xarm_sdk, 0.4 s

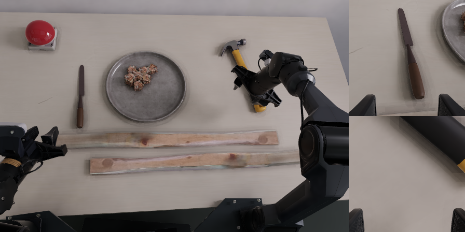R 372 -317 87, 17 8 -98, -62 -76 -17, 65. L 241 245 151, 79 -19 -59, -11 -98 17, 45. Camera -8 1 854, 37 -11 -92, -6 -99 9
right.set_servo_cartesian([372.0, -317.1, 86.7, -170.1, -4.8, -40.1])
right.set_gripper_position(557)
left.set_servo_cartesian([240.8, 245.3, 151.0, 163.9, -52.2, 6.7])
left.set_gripper_position(390)

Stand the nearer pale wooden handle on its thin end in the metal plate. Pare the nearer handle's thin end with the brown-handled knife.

right.set_servo_cartesian([270.1, -294.3, 93.9, -174.7, 1.8, -65.5])
right.set_gripper_position(566)
left.set_servo_cartesian([285.6, 217.3, 122.1, 167.7, -47.5, 5.6])
left.set_gripper_position(384)
